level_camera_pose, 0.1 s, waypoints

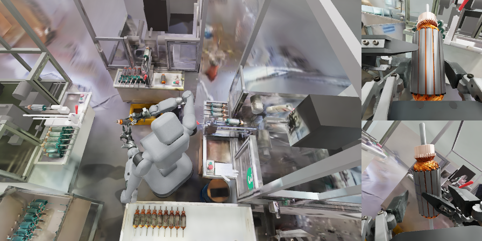R -523 1441 803, -36 -11 93, 65 -74 16, 75. L -527 1445 825, -93 16 -34, -36 -11 93, 53. Camera 1852, 0 86 50, 100 0 0
R369860451464489593565426516075 L368861456407516466464489593053

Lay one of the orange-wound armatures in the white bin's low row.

R368860454464489593565426516074 L368861456407516466464488593012
